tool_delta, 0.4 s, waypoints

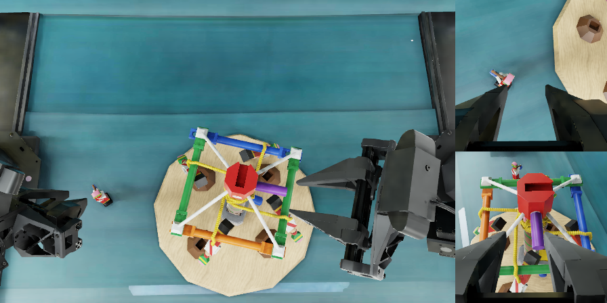R 95 489 84, -84 50 22, 26 1 97, 33. L -238 618 105, 42 72 55, 90 -26 -35, 32. Camera 775, 1 96 28, 100 -1 0

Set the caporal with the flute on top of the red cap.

R500500500500500500501 L455448522485519535499
